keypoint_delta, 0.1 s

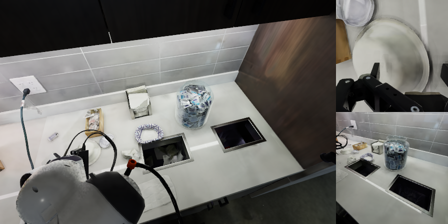R -447 826 301, 0 85 53, 6 53 -84, 88. Camera 855, 0 79 61, 100 0 0

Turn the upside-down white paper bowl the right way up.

R492506508498498503494502495
